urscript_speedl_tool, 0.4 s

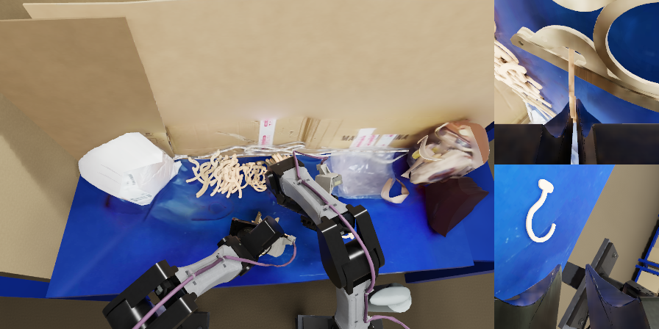R 241 830 186, 80 58 -17, 47 -78 -41, 22. L -17 899 234, 4 79 61, -20 60 -77, 2. Camera 921, 1 91 42, 100 -1 0

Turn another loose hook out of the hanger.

speedl(in_tool([0.063, 0.084, -0.021, 0.91, -0.61, -0.24]), a=5) # right
rq_move(190) # right
speedl(in_tool([0.041, -0.038, -0.005, -0.60, 0.38, 0.25]), a=5) # left
rq_move(255) # left
